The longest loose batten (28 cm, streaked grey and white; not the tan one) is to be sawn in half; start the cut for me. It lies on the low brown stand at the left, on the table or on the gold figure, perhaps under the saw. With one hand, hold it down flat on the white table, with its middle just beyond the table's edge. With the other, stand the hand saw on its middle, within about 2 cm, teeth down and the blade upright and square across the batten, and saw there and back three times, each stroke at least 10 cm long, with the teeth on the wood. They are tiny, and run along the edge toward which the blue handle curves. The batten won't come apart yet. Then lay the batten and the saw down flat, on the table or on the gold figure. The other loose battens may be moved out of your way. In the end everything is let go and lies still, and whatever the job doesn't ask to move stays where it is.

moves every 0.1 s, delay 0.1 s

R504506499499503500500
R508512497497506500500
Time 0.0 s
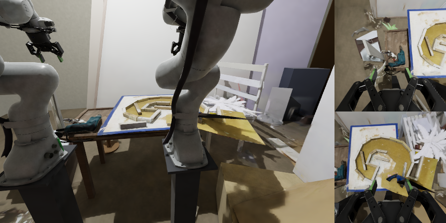C521 R524508490495587549599500511088e526464339 L341510467494588547599499513088e377464321

R517525494494515500500
R526535492492524500500
R534545490489535500500
R539550489487543499500
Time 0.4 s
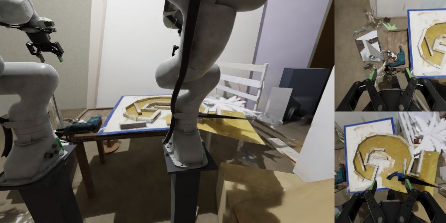C521 R527515488498590544600503497088e522463340 L341510467494588547599499513088e377464321

R541551489487547500500
R541550490487549501500
R539548491489550503500
R536546492490550505500
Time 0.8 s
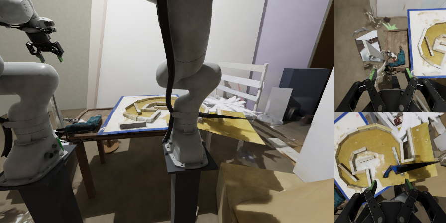C521 R538530483514595529588502452088e509458347 L341510467494588547599499513088e377464321

R534545493492550507500
R532545494493550508500
R530545494494550510500
R529545495495550511500
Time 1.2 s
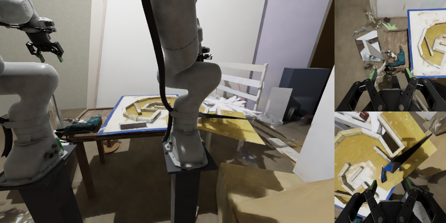C521 R549544479518598511553500415088e502449361 L341510467494588547599499513088e377464321

R530546496497550512500
R530548497498550513500
R528548498499545512500
R526548499500539511500
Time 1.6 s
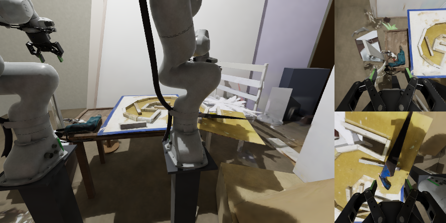C521 R558558475510599501505501400088e503442378 L341510467494588547599499513088e377464321

R520540502500529509500
R515532503501521507500
R509518505501513505500
R505507506501508503500
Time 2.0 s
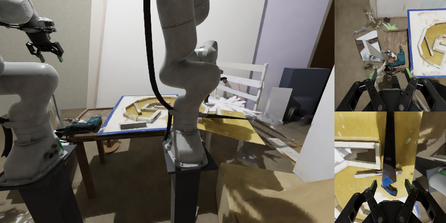C521 R564571473502600499478499403088e510438391 L341510467494588547599499513088e377464321

R502499506501505502500
R502496506502503501500
R501496505502503501500
R501497504502503501500
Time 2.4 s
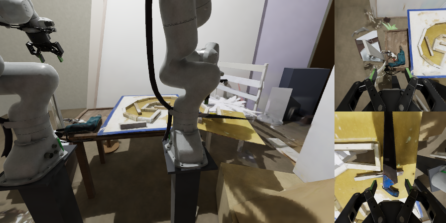C521 R564573474500600499474499403088e512438394 L341510467494588547599499513088e377464321

R501497503
R501498501
hold
hold
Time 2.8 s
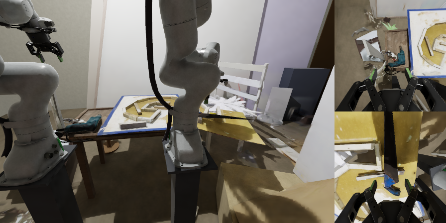C521 R565572475500600500472500404088e512438394 L341510467494588547599499513088e377464321

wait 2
R500505500
R499510500
R499524500
R497538499
R496549498
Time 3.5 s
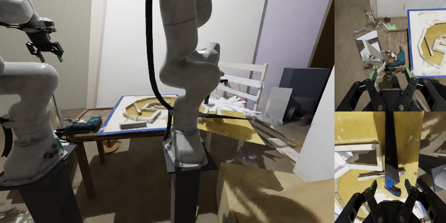C521 R565574475501600502472502404088e514437396 L341510467494588547599499513088e377464321

R495554498
R495550499
R496544500
R496535500
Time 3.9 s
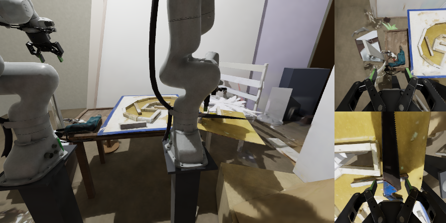C521 R565586475500600502471502404088e521437406 L341510467494588547599499513088e377464321

R497528500
R498522501
R499518502498498499500
R499514502498498499500
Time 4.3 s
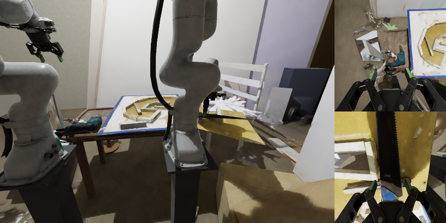C521 R564594474499600501470501405088e528438413 L341510467494588547599499513088e377464321

R499512502498497499500
R498509501499497500500
R498507501
R498506501
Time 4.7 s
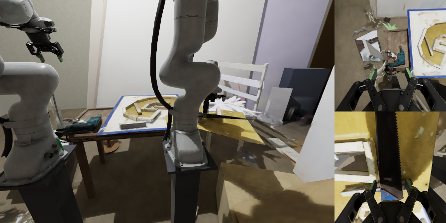C521 R565596475500600501470501405088e530439416 L341510467494588547599499513088e377464321

R498505501
R498505501
R498505501
R499504501
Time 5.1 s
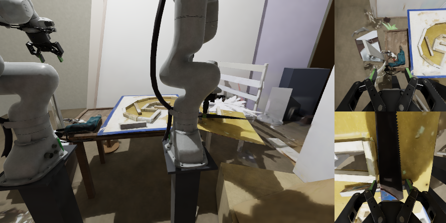C521 R564596475500600501471501404088e530439416 L341510467494588547599499513088e377464321

R500503500
hold
hold
hold
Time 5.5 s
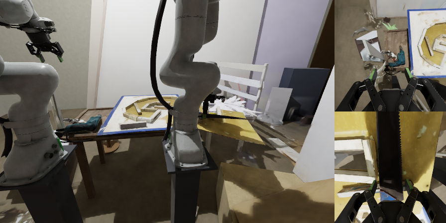C521 R564598475499600500472500404088e531440418 L341510467494588547599499513088e377464321

hold
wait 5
R500498500500500499460
R500498500500500499460
R500498500500501500460
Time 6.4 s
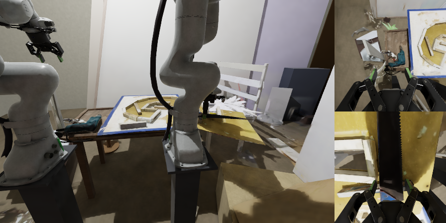C521 R564598475500600500473500404080e531440418 L341510467494588547599499513088e377464321

R500498499500502500460
R500498499500502500460
R500498499500501500460
R500498499
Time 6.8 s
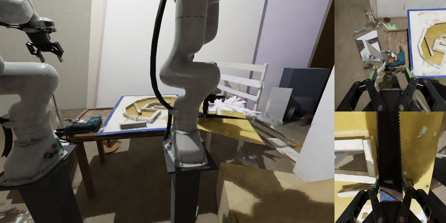C521 R564598475500600500473500404073e531440418 L341510467494588547599499513088e377464321

R500498499
R500498499
R500498499
R500498499
R500498499
R500498499
R500498499
R499499499
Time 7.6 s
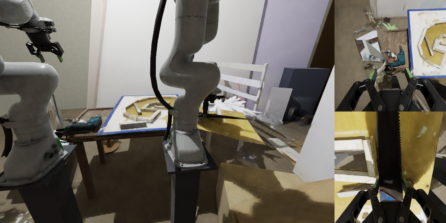C521 R564598475500600500472500404073e531440418 L341510467494588547599499513088e377464321

hold
hold
hold
hold
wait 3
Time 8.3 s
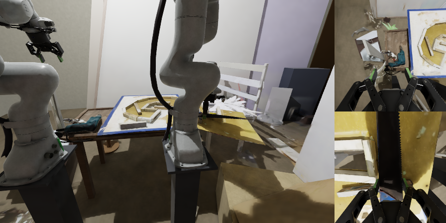C521 R564597475500600500472500404073e531440417 L341510467494588547599499513088e377464321

R500497501 L507501502
R500495501 L515502504499501501500
R499487504501499500490 L534505509498505501500
R498480507502498500490 L552507513498508502500
R493469516504493501490 L572509519497516502500
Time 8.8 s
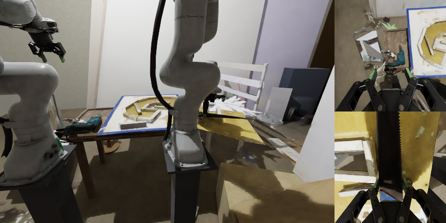C521 R564596475500600500471500404073e529439416 L345510468494588547599501510088e376463321

R488462525507488501490 L584511522496522503500
R481457538510480502490 L590512525496531503500
R476455547512474503490 L592513528496537503500
R471460555513467505490 L592511529496543504500
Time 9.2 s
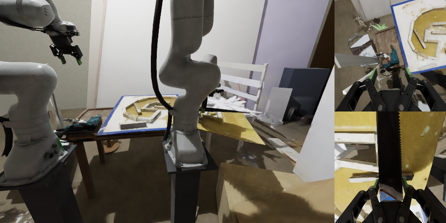C521 R560586481498600507482506402073e523437409 L369514472500590544599506487088e369460324

R469466559514462506490 L591509530496546505500
R468474560513459508490 L588508531497548505495
R469480560513457509490 L586507531497549505495
R469485558511456511490 L582507531498549505492
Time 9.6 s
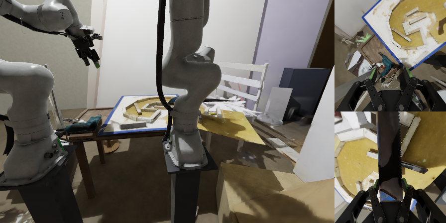C521 R549575496487597518518521404073e520437403 L395518478514591539582512444085e358451337

R471490558510456512490 L580507530499549506500
R471495556508456514490 L577507530500549506494
R471499555507456515490 L576507529501550505500
R469502553505457518490 L574506528502550505494
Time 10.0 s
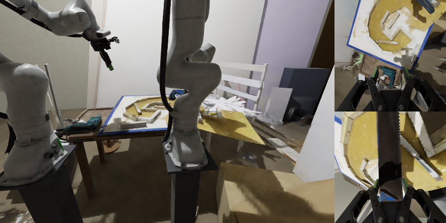C521 R537567509466592519555536425073e523438408 L418521483524593529543516411078e355442357

R467504551504457519490 L572506528503550504500
R461505545502461523490 L570505528504549504493
R457505540501465526490 L569505527504549504500
R453506527499473529490 L568505526505549504493
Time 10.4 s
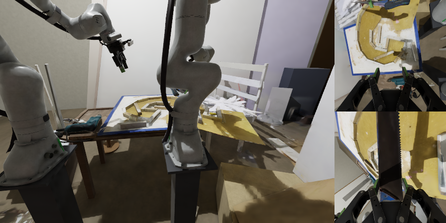C521 R524562519442582503572553456073e528441422 L438523489532593518493521403072e360438375

R450507517498478531490 L567505525505550503500
R455508505496486529490 L566505525506550502492
R461508497496491526490 L565505524506550502500
R474509494496496520490 L565505525507549501492
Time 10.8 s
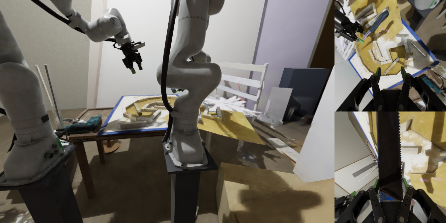C521 R507559521422561487562573471073e532446436 L456526494535593508446527420064e372438390

R485509493496499515490 L566505524507549500500
R495510498497501509490 L569507526509546498495
R501511501498501505490 L573510526510544496500
R503512502498501503490 L571513525511536495500
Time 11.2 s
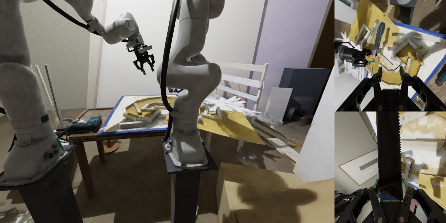C521 R500558518415550484553580472073e533448439 L474528500536593499415532458058e385442403

R503513502498501503490 L566516523510528494500
R503513502498501503490 L552515520508518494500
R504513502498502502490 L539512518507510494500
R504513502498501502490 L524505513505505495500
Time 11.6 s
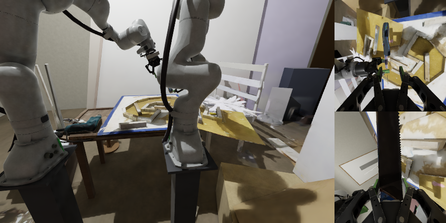C521 R500558518415549484552581471073e534449440 L492534504539592498409538486057e395448412

R503511503 L513499509503503496500
R501507503 L507495506501502497500
R500502505 L505493505500501497500
R499499505 L505494504
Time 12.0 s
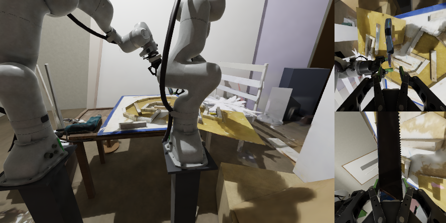C521 R501562518413547484550581469073e536450442 L495536506541591499409540489057e397450414

R500497503 L505495503
R500497501 L504496503
R500498499 L503498502
R500499497 L502500501
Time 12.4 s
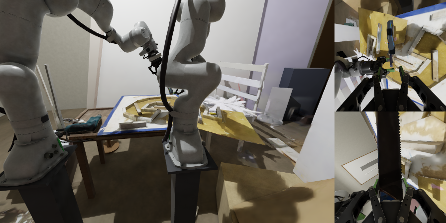C521 R501561519413547484550581471073e536451443 L496534507543590500410542489057e397450414

R500499497
R500499497
R500499497
R500499497
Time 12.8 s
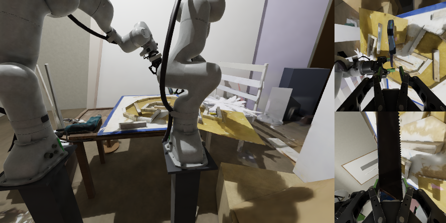C521 R501561519413547484550581471073e536451443 L496535507543590499410543490057e397451414

R500499497
R500499497
R500500497
R500500497 L501505500501501501500
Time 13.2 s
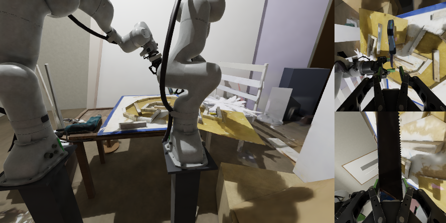C521 R501561519413547484550581470073e536451443 L497535507543590499410543490057e398451414

R500500498 L503510500
R500500498 L507521500
R500500498 L512532502
L515536503
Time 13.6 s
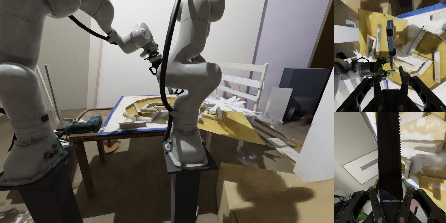C521 R501561519413547484550581470073e536451443 L497536507542591498410542490057e398451415

L516536504
L514528505503500500500
R502501500 L512521505503499500500
L510515505503499499500
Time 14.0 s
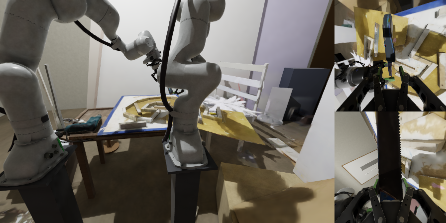C521 R501561518414547483550581470073e535450442 L501548506541591498409541491057e402455418

L509511504e501505508
L507508503e499504507
L506508504
L503509505503499501500
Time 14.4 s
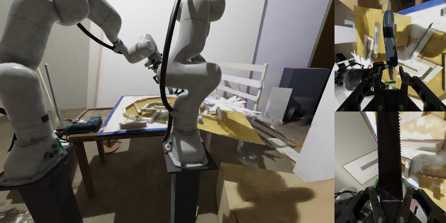C521 R501561519414548484550581470073e535450442 L503551506543590498410543491057e403457420

L503510505503500502500
L503508504503500502500
L503507505504500502500
L503507505504500502500
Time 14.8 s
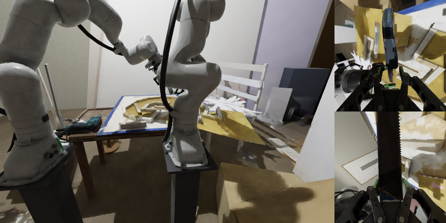C521 R501561518414548483550581470073e535450442 L504553506543590497410543490057e403458421

L502506505504500502500
L501504505504500502500e498502504
L501503505504499502500e498501503
L500502505503499501500
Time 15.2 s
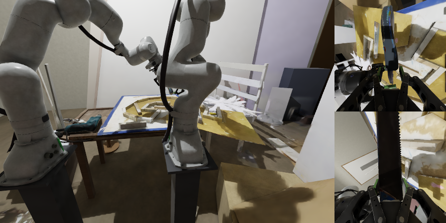C521 R501561518414548483550581470073e535450442 L505555506543590497410543491057e403458422

L500502505503498501460
L500502504503498502460
L500502502502498502460
L501502500501499501460
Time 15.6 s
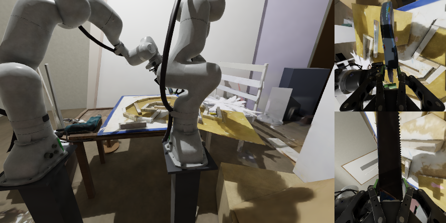C521 R501561518414548483551581470073e535450442 L505555508542591499410542491034e403459423

L500501500501500500474
L499501500500500500484
L499500500500500500486
L499500500500500500486
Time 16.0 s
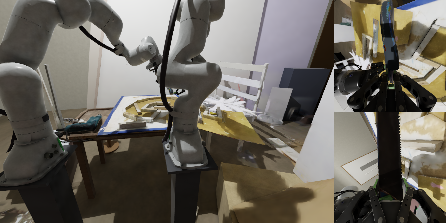C521 R501561519414548484551581470073e535450442 L505555508542591500410542491014e403459423

L499500500500500500486
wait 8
R499500500500500500515
R499500500500500500515
R499500500500500500515
R499500500500500500512
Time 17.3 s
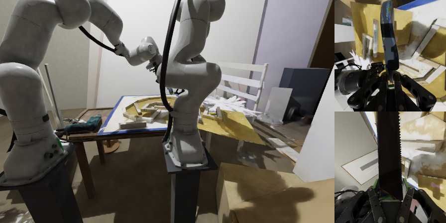C521 R501561518414548483551581470082e535450442 L505555508542591500410542491014e403459423

L500497500
R502501500 L502494499
R502501500 L502494499
R502501500 L501494499
